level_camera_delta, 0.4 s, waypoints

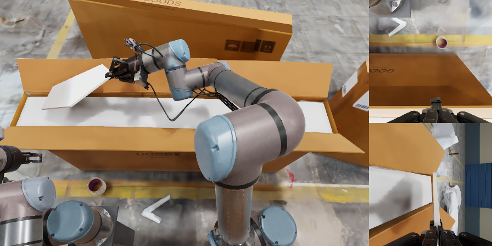R -281 652 593, -91 42 3, -42 -91 0, 4. L -491 717 290, 1 91 42, -100 0 2, 1. Camera 1567, 1 86 51, 100 -1 0

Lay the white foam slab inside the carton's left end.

R423535471510512510496 L500500500500500500499
